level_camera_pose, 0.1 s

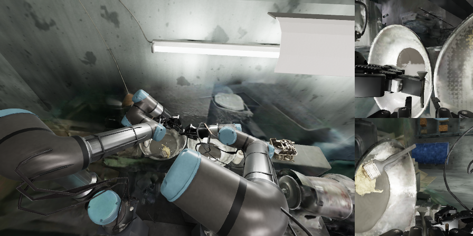R 42 679 519, -90 37 24, -37 -93 3, 6. L 29 672 547, 67 74 -4, -73 67 13, 28. Camera 847, 2 73 69, 100 -2 0
R511670380410537524463407503006 L507668387567574496427567513028

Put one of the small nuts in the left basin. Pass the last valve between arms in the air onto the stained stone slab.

R511670380410537524463407503000 L508669387567574496427567513000
